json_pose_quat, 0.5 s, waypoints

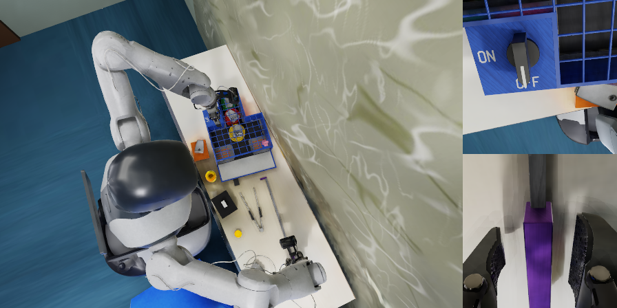R 451 -420 15, 1 14 -99, 100 -4 0, 44. L 341 295 186, 22 -6 -97, -15 -99 3, 119. Camera 227 -186 1360, 9 23 -97, 94 -33 1
{"right": {"position": [0.451, -0.420, 0.015], "rotation": [0.048, -0.720, -0.691, -0.053], "gripper": 0.044}, "left": {"position": [0.341, 0.295, 0.186], "rotation": [0.022, 0.990, -0.075, 0.115], "gripper": 0.119}}

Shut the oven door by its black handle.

{"right": {"gripper": 0.045}, "left": {"position": [0.325, 0.314, 0.181], "rotation": [0.007, 0.994, -0.032, 0.106], "gripper": 0.120}}
